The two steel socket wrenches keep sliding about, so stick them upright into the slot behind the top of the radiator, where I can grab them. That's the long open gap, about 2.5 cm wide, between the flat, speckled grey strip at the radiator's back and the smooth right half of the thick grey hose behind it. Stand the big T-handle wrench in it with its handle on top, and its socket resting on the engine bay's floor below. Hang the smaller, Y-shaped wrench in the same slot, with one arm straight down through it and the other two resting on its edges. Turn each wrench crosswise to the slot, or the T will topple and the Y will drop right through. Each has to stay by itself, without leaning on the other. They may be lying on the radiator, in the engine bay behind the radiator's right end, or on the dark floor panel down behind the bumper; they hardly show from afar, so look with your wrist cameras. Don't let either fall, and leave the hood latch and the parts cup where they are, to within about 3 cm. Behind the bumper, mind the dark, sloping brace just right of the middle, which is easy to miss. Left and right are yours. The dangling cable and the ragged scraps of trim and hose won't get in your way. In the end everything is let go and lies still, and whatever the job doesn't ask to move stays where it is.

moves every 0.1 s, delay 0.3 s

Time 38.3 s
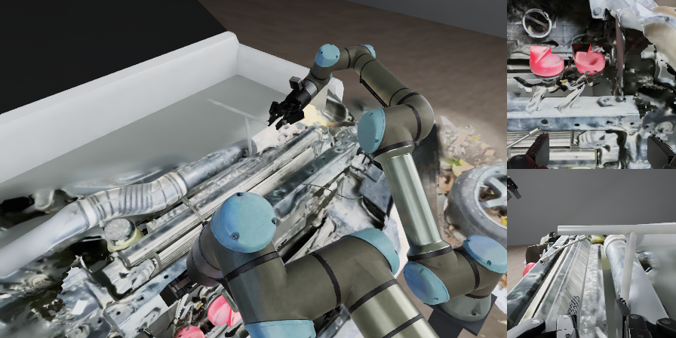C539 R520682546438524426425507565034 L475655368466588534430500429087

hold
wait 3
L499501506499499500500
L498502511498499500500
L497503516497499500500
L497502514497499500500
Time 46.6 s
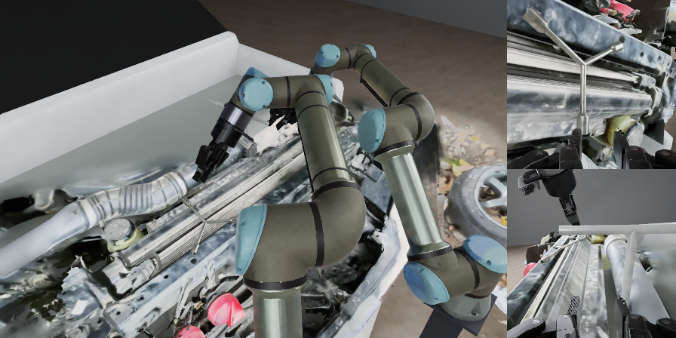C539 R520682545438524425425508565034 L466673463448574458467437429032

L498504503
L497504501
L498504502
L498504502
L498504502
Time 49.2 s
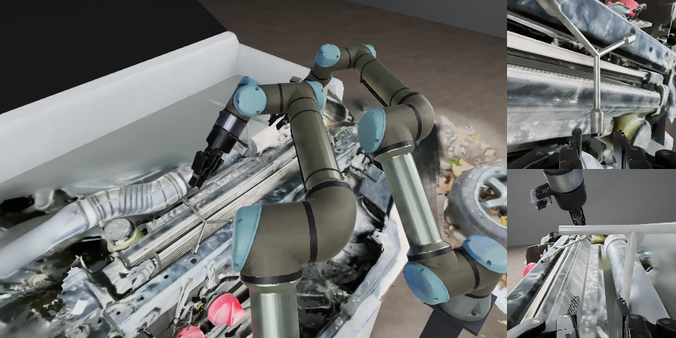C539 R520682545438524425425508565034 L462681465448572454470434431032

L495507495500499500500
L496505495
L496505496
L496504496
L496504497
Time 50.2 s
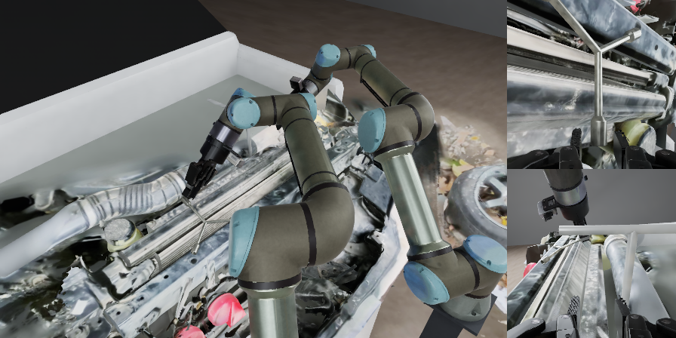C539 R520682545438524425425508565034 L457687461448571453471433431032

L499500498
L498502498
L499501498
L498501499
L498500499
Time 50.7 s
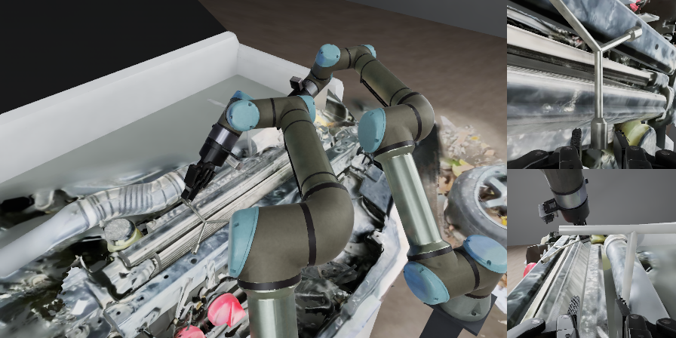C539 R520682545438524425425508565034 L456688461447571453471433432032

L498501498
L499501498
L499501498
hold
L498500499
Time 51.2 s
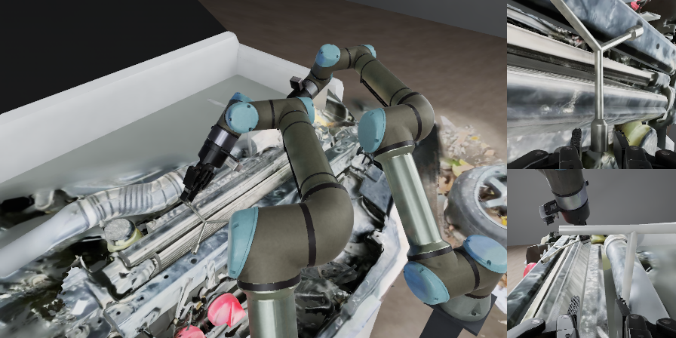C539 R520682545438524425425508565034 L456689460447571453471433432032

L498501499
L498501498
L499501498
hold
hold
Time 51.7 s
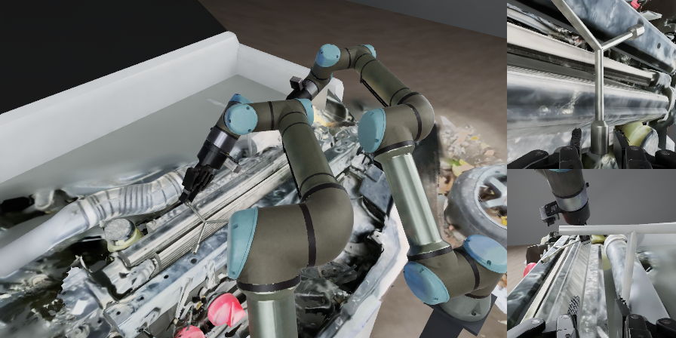C539 R520682545438524425425508565034 L455690460447571453471433432032

hold
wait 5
L500500500500500500468
L500500500500500500468
L500500500500500500470
L500500500500500500482
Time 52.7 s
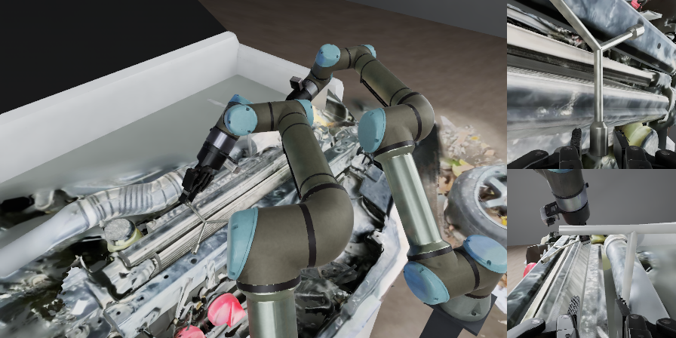C539 R520682545438524425425508565034 L455690459447571453471433432031

L500500500500500500482
L500500500500500500482
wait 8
L500494501
L500488501
L500484502501500499490
L501486504502500498490
L501486506502501497490
L502485507503502497490
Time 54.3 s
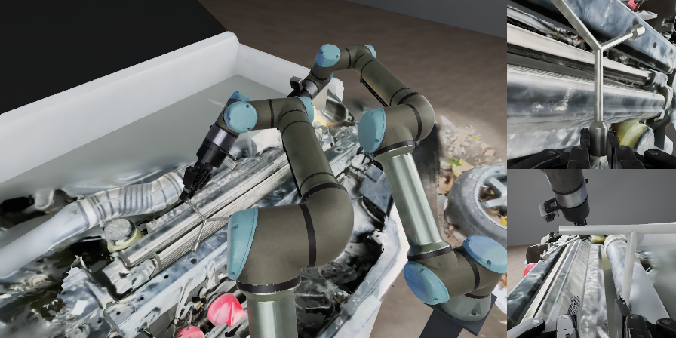C539 R520682545438524425425508565034 L455687459447571453471433432017

L502487507502502497490
L502486507503501497490
L501487506503501498490
L501491508503502497490
L502492511504503496490
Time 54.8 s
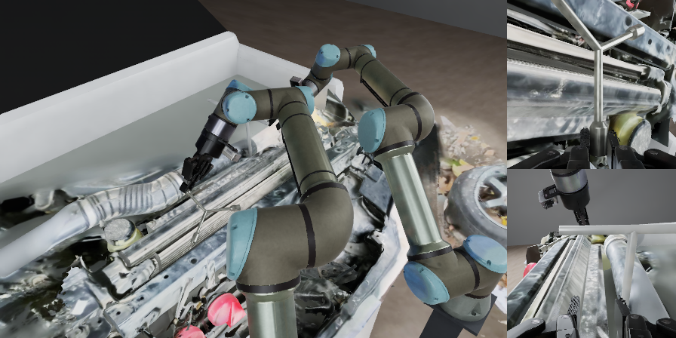C539 R520682545438524425425508565034 L456680462449575457467437430017

L503489514506503495490
L503491514506503495490
L503490514506502495490
L502491511504502496490
L502493512504502496490
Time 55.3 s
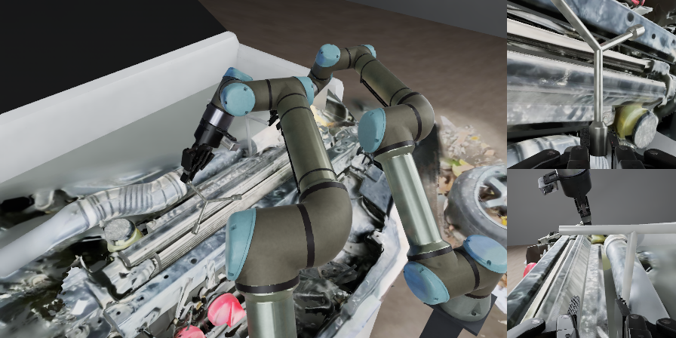C539 R520682545438524425425508565034 L456676466452580463461444427017

L503495513505503496490
L503493515506503495490
L504493515506503495490
L503490515506503495490
L502496510504502496490
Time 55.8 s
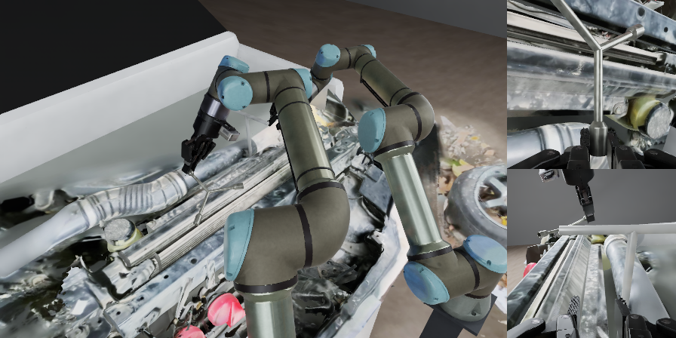C539 R520682545438524425425508565034 L457672472457586472455452424017

L502496510504502496490
L503496511505503496490
L504493516507504495490
L503493516506504495490
L503492515506503495490
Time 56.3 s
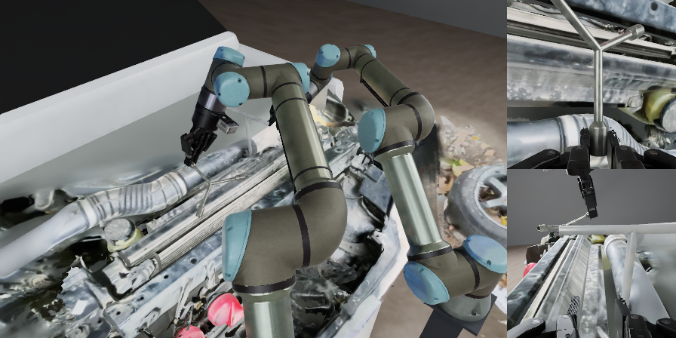C539 R520682545438524425425508565034 L459669477462590480449462423017

L503495515506503495490
L504495515507503495490
L504493516507504495490
L504493516507504495490
L503495514506503495490
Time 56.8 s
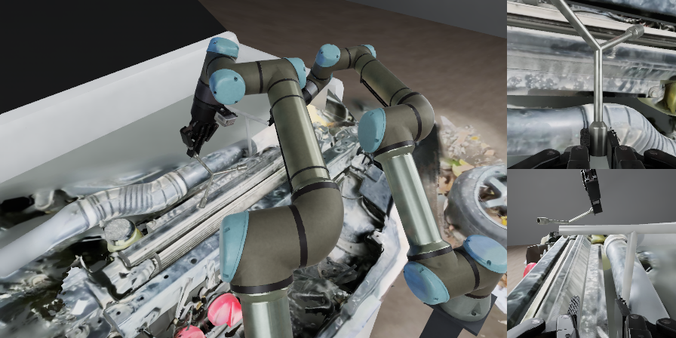C539 R520682545438524425425508565034 L460665483468594491442474423017

L503496514506503495490
L503496515506504495490
L504495517507505495490
L504495517507504495490
L503497513506503496490
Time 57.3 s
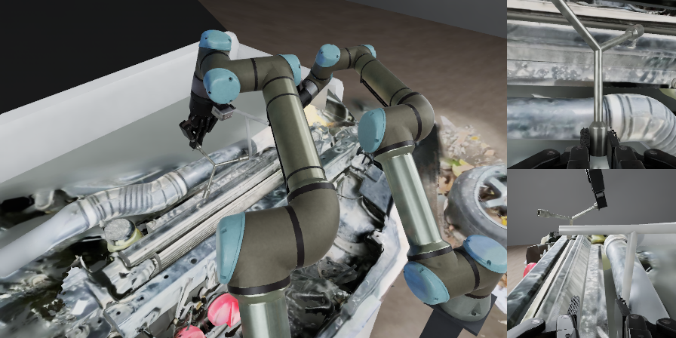C539 R520682545438524425425508565034 L462662490475597503437486424017

L503497513506503496490
L503497514506504495490
L504494516508504494490
L504496517508504494490
L503499512506503496490
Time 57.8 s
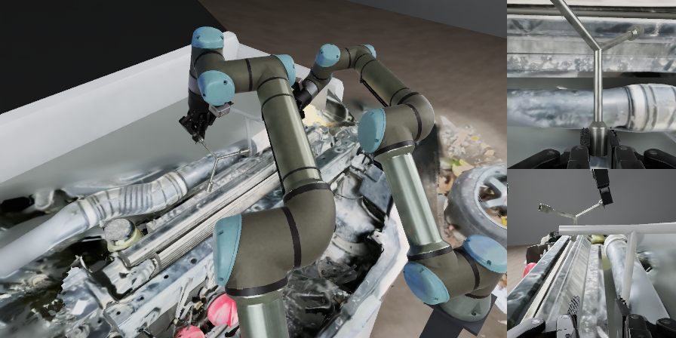C539 R520682545438524425425508565034 L463660496483597514432498427017

L503497512505503496490
L503499513506504496490
L504497517508504495490
L505498517508505495490
L503496512505503496490
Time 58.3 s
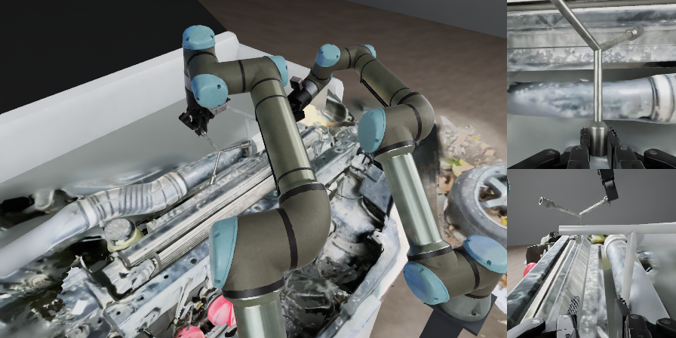C539 R520682545438524425425508565034 L465658502491597525428511431017

L503499513505503496490
L503500514506503496490
L504499517508505495490
L504499517508505495490
L503500512505503496490
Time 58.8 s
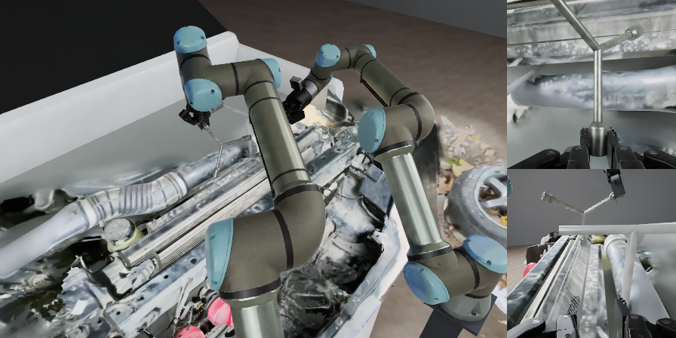C539 R520682545438524425425508565034 L466657508499594535425522437017

L504501513505503496490
L504502514506504496490
L504500518508505495490
L504500517508505494490
L503500511505503496490
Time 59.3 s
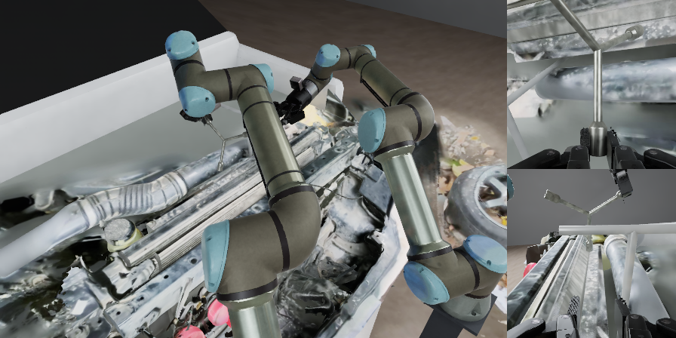C539 R520682545438524425425508565034 L468656514508590544424534445017

L503501512505503496490
L504502513506503496490
L505501517508505495490
L504502515508504495490
L503501511505503497490
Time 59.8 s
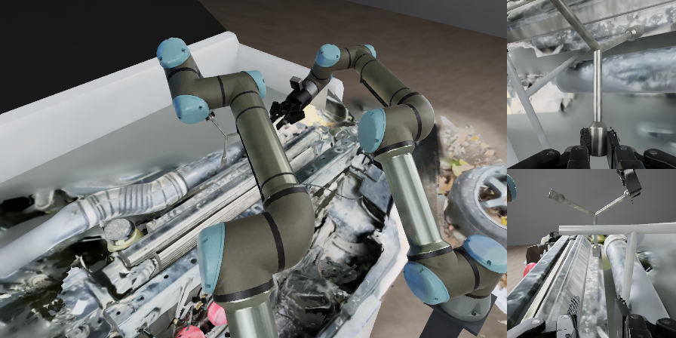C539 R520682545438524425425508565034 L470656520517584552423544453017

L503503510504502497490
L504505509503503497490
L504504510505503497490
L503503509504503497490
L503503508504502498490
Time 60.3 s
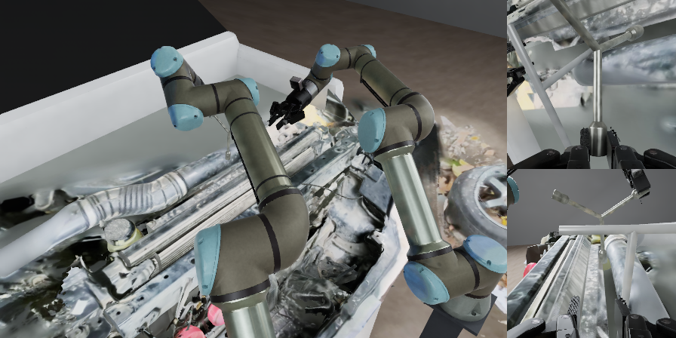C539 R520682545438524425425508565034 L471657526524577558424552462017

L503501508503502498490
L503504507503501498490
L502501505
L502504504
L502502503501501499490
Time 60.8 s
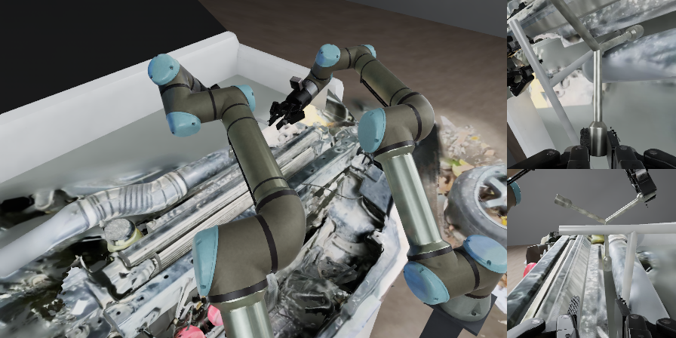C539 R520682545438524425425508565034 L473658530529573562425557468017

L502503504
L503504504
L501504503
L502503503
L503504503
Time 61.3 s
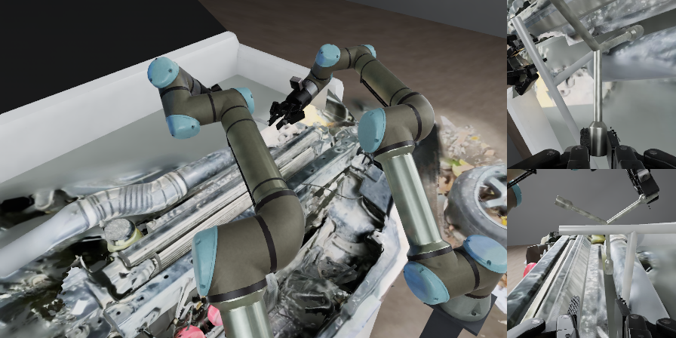C539 R520682545438524425425508565034 L473659531531571563425559470017

L503504503501501500490
L502504503
L502503503
L502501502
L502502503
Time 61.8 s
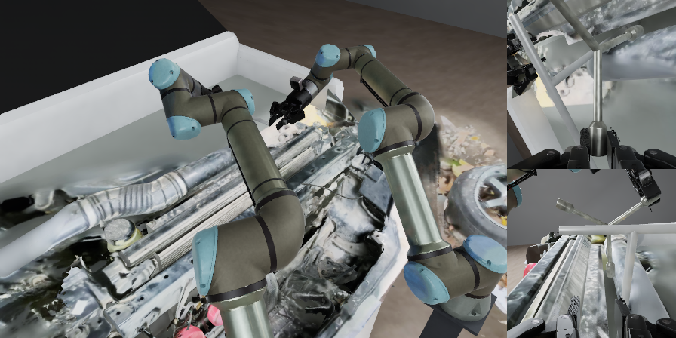C539 R520682545438524425425508565034 L474660532531571563425559471017

L503503503500500499490
L503502503
L503503503
L503504503
L502504503501501499490
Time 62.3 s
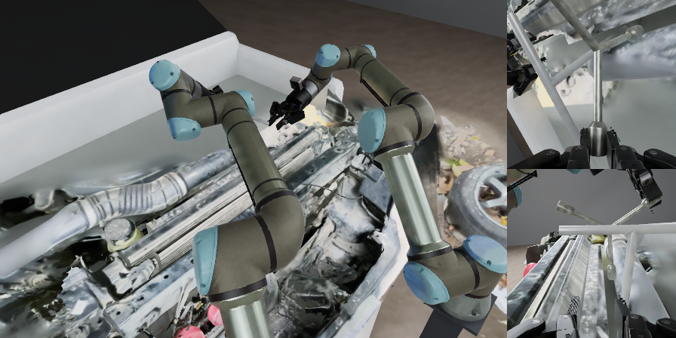C539 R520682545438524425425508565034 L474660533532570564425560471017

L502502502
L501502501
L500502500
hold
hold
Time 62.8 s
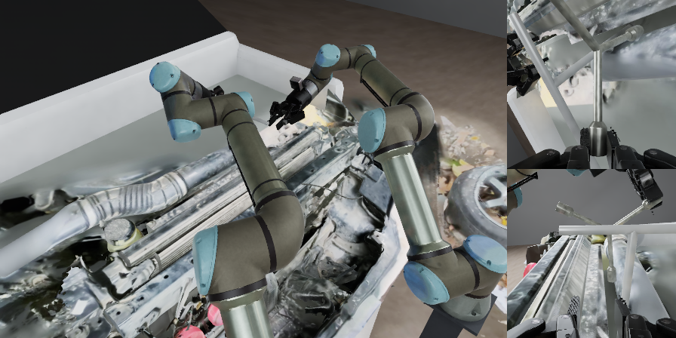C539 R520682545438524425425508565034 L475661533533569564426561473017

L500507500499500500490
L500513500498500500490
L500512500
L501511500
L501513500
L502517500499500499490
L502510500
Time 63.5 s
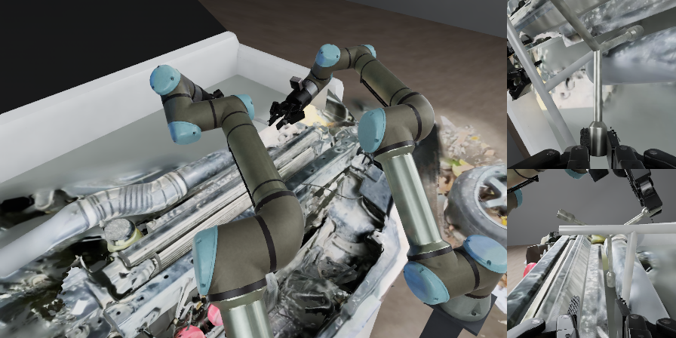C539 R520682545438524425425508565034 L475664533533570563426560471017

L502510500
L501514500
L501515500
L501514500
L501508500
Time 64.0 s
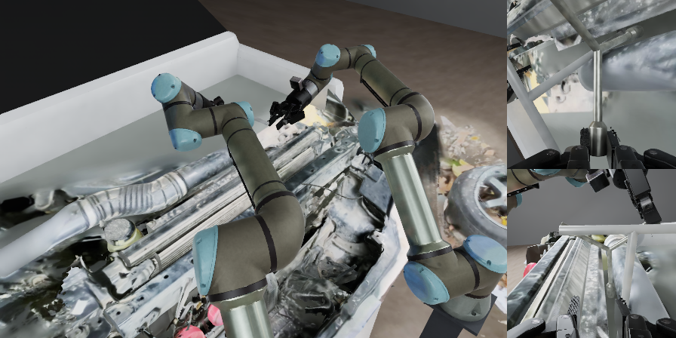C539 R520682545438524425425508565034 L475671533533571562426561471017

L501508500
L502508499501500501490
L502512499
L502510499
L502509500501500501490
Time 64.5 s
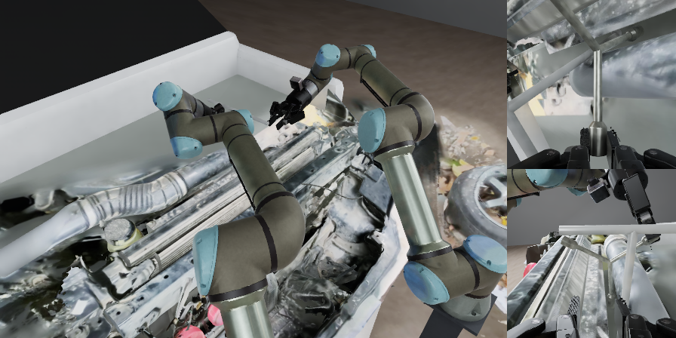C539 R520682545438524425425508565034 L475677533533571562426561471017

L502506500
L502504499502500501490
L503504499
L503506498502500502490
L503505499
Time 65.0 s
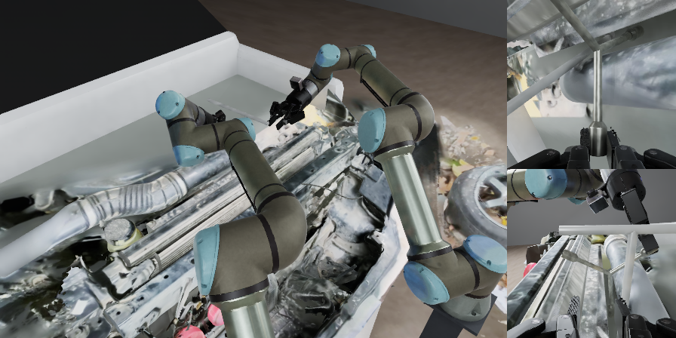C539 R520682545438524425425508565034 L475682533532571563425560471017

L503504499502500502490
L503503499
L502503499
L502502499501500501490
L502502499
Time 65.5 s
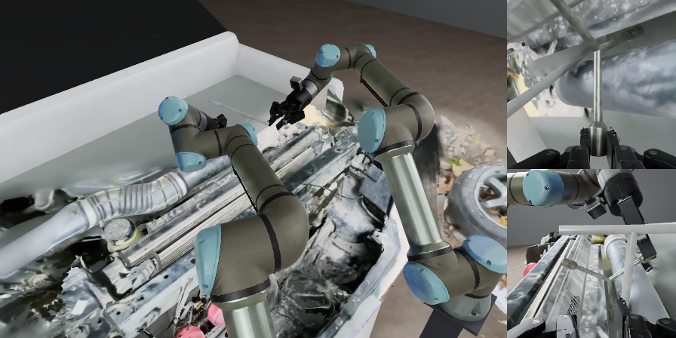C539 R520682545438524425425508565034 L476685532531570565424559472017

L503502499501500502490
L502501500
L502501500501501501490
L502501499
L502502499501501501490
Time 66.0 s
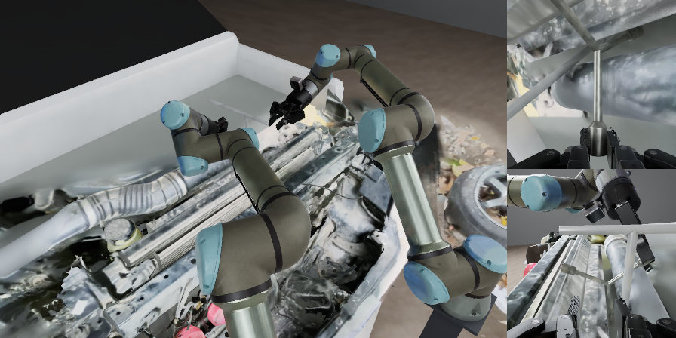C539 R520682545438524425425508565034 L476687532529569566423558473017

L501502499
L501500500
L502501500
L502501500501500500490
L501501500
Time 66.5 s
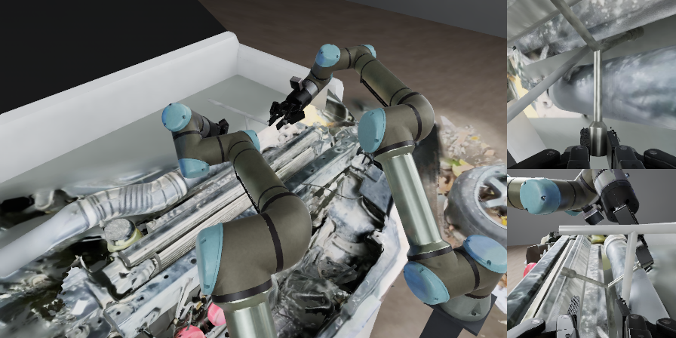C539 R520682545438524425425508565034 L476688532529569566422557474017

L502501500
L502501499
L502502499501500501490
hold
hold
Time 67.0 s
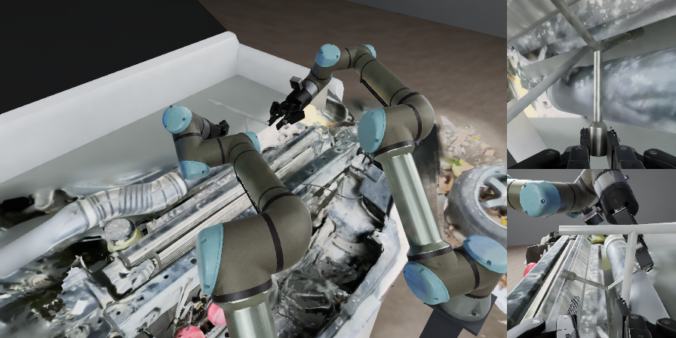C539 R520682545438524425425508565034 L477689532529569567422557474017

hold
hold
hold
hold
hold
hold
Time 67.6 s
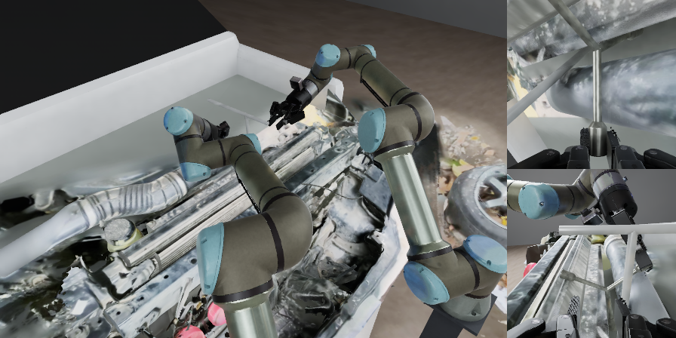C539 R520682545438524425425508565034 L477689532528569567422557475017

L500499500500500500514
L500500500500500500513
L500500500500500500513
L500500500500500500506
L499500500
hold
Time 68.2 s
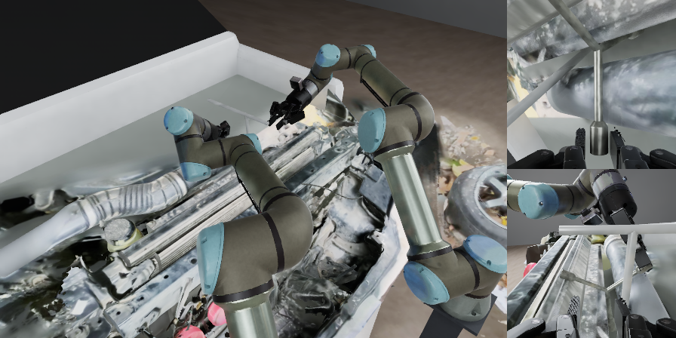C539 R520682545438524425425508565034 L477689531528569567422557475028

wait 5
L498496496
L497492492
L496490490
L496489490
L496489490
L496488488
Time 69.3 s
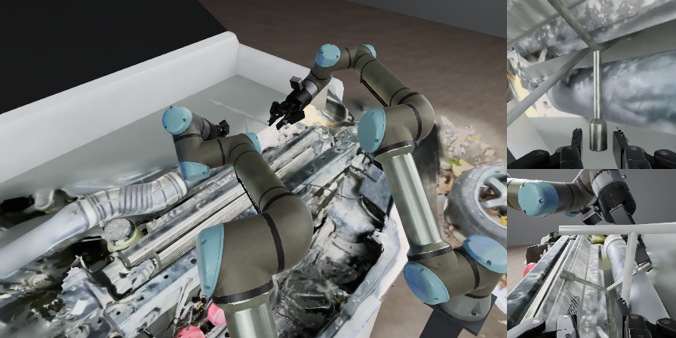C539 R520682545438524425425508565034 L476687530528569567422557475031

L495488488
L495488488
L495488489
L496488488
L496488488
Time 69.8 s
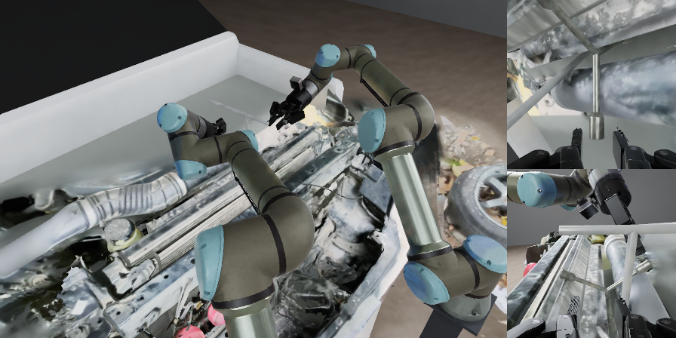C539 R520682545438524425425508565034 L474683525528569567422557475031

L496488488
L495488489
L496489490
L496489489
L496489489
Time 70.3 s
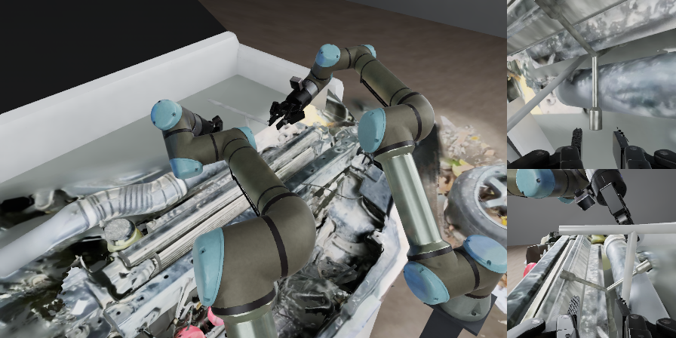C539 R520682545438524425425508565034 L472678520528569567422557475031

L495488488
L497490490
L498494494
L500497498
hold
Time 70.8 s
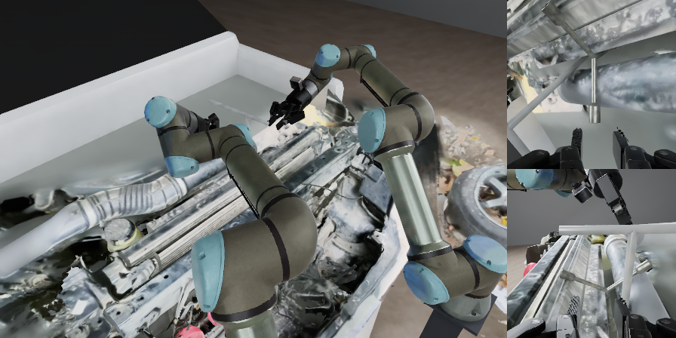C539 R520682545438524425425508565034 L470673516528569567422557475031

hold
hold
hold
hold
hold
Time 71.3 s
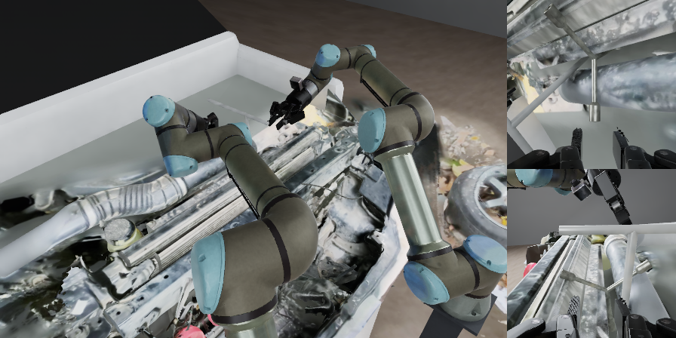C539 R520682545438524425425508565034 L470672515528569567422557475031

hold
hold
hold
hold
hold
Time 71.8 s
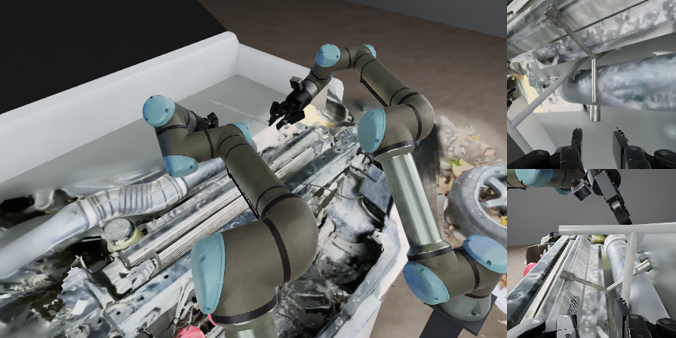C539 R520682545438524425425508565034 L470672515528569567422557475031

hold
hold
hold
hold
hold
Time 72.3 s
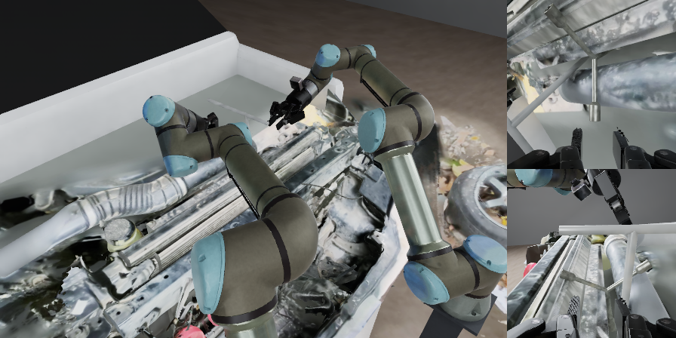C539 R520682545438524425425508565034 L470672515528569567422557475031

done
